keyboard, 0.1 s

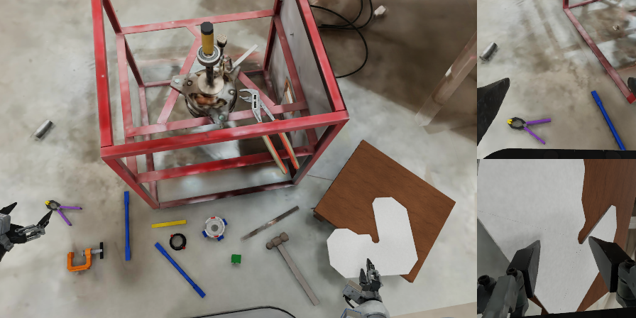R 464 1096 22, 23 66 72, 18 -75 63, 47. L -526 930 176, 16 58 80, 98 0 -20, 101. Camera 1297, 4 94 33, 100 -5 0

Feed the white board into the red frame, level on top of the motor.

R> d8 r2 s11 i6 e1 l1 x2
